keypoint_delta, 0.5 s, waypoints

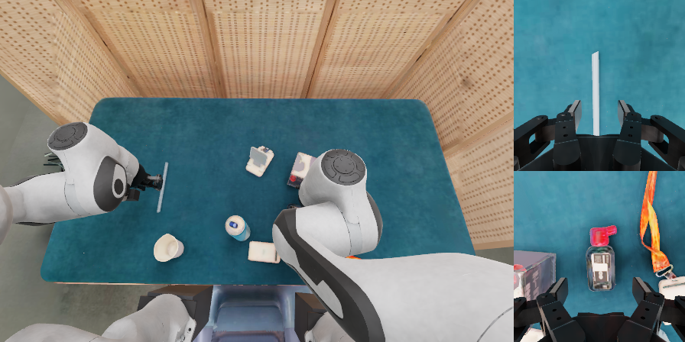R 140 655 140, 1 100 1, -28 1 -96, 75. L -348 680 213, 0 100 1, -100 0 1, 43. Camera 761, -1 93 37, 100 1 0

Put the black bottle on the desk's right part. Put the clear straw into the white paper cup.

R499561501498501498498499498 L507546504494501496503501497
